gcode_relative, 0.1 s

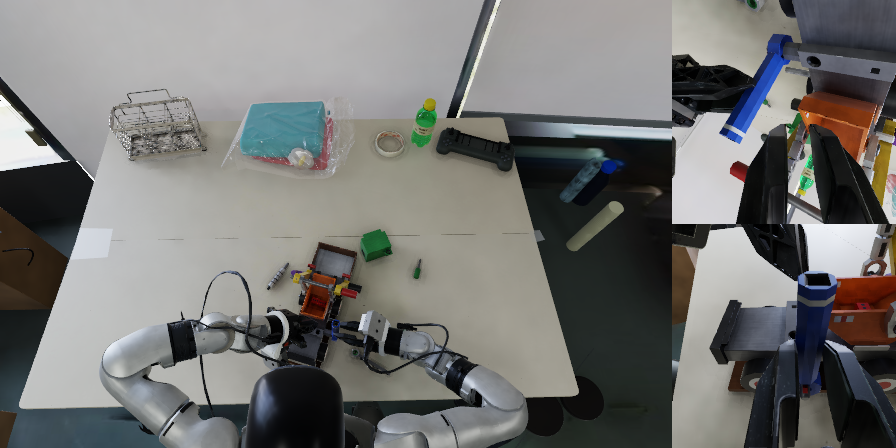R 229 -57 97, 28 92 -27, 95 -30 -3, 15. L 240 3 122, 30 -65 -70, 54 72 -44, 14. Camera -5 -37 995, 48 -2 -88, -3 -100 1

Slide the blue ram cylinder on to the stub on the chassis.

T1 G91 G1 X1.1 Y-0.5 Z-0.2 A0.5 B1.8 C-0.2 S0.0
T2 G91 G1 X0.0 Y0.0 Z0.0 A0.0 B0.0 C0.0 S13.9
